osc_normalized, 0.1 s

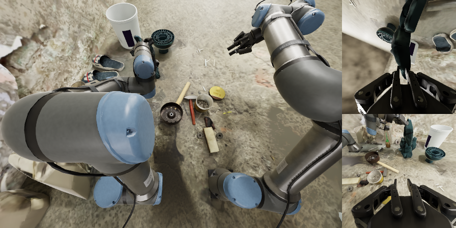R 682 -318 265, -5 75 -66, 100 7 0, 33. L 706 179 301, 92 20 -34, -32 88 -35, 18. Camera 77 14 769, 40 0 -92, 0 -100 0

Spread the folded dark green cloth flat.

[0.000, 0.000, 0.000, 0.000, 0.000, 0.000, 0.24, 0.028, -0.012, 0.069, 0.093, 0.013, -0.030, 1.00]
